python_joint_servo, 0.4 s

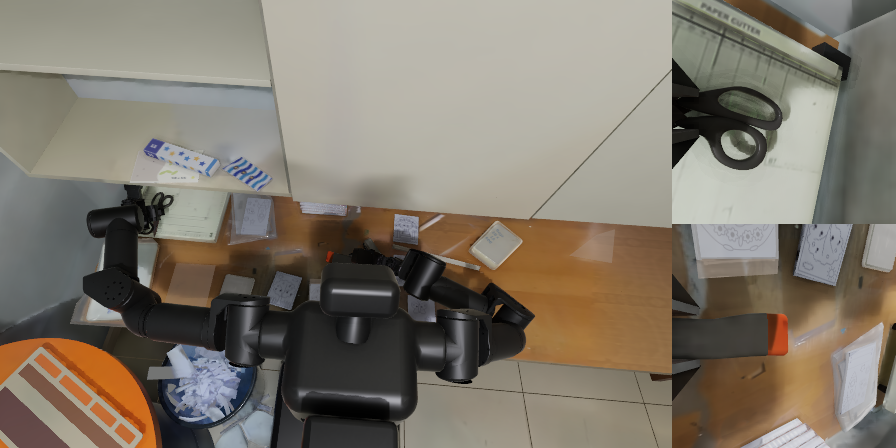R joints -27 -48 53 -143 -16 59 20, 334 -9 88, 34 64 -69, 94 -17 31, 33. L joints -30 80 -24 -65 72 51 -8, 458 699 117, 56 16 -81, 26 -97 -1, 25. Camera -176 37 1209, 51 2 -86, 7 -100 2
right.servo_j([-0.471, -0.843, 0.932, -2.488, -0.272, 1.023, 0.354])
right.gripper.move(0.033)
left.servo_j([-0.530, 1.389, -0.419, -1.139, 1.260, 0.897, -0.139])
left.gripper.move(0.025)

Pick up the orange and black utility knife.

right.servo_j([-0.726, -0.707, 1.153, -2.283, -0.131, 0.865, 0.579])
right.gripper.move(0.000)
left.servo_j([-0.752, 1.228, -0.494, -0.870, 0.989, 0.884, -0.286])
left.gripper.move(0.000)
